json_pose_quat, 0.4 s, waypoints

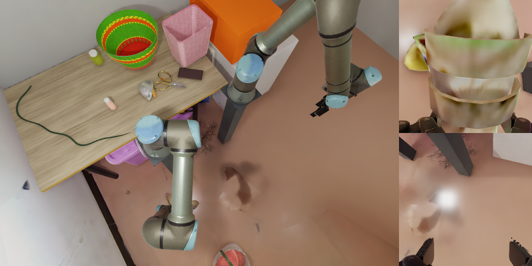R -307 -546 774, 11 26 -96, 32 -92 -22, 88. L -306 350 169, 39 -20 -90, 88 -22 43, 68. Camera -349 259 1777, 28 -19 -94, -57 -82 0
{"right": {"position": [-0.307, -0.546, 0.774], "rotation": [0.123, -0.978, -0.153, -0.075], "gripper": 0.088}, "left": {"position": [-0.306, 0.350, 0.169], "rotation": [0.203, 0.774, 0.591, 0.099], "gripper": 0.068}}

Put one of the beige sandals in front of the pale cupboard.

{"right": {"rotation": [0.124, -0.978, -0.152, -0.075]}, "left": {"position": [-0.370, 0.216, 0.233], "rotation": [0.048, 0.865, 0.460, 0.194], "gripper": 0.028}}
